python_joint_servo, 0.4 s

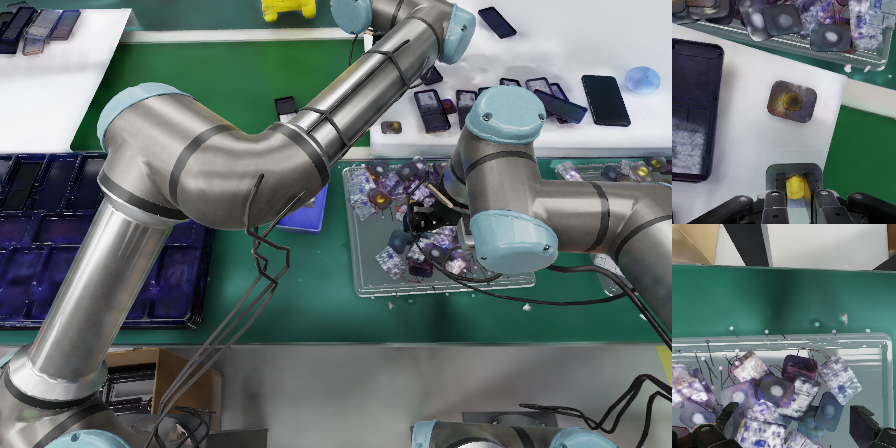R joints 87 -103 130 -117 -90 -3, 360 -192 136, 0 0 -100, 0 100 0, 87. L joints 52 -32 34 -92 -90 -53, 753 -117 110, -1 0 -100, -26 97 0, 18. Camera 69 -7 756, 46 1 -89, -1 -100 -1
right.servo_j([1.516, -1.797, 2.268, -2.042, -1.574, -0.053])
right.gripper.move(0.087)
left.servo_j([0.903, -0.554, 0.585, -1.599, -1.571, -0.927])
left.gripper.move(0.018)

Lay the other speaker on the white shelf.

right.gripper.move(0.088)
left.servo_j([0.895, -0.541, 0.589, -1.616, -1.571, -0.892])
left.gripper.move(0.000)
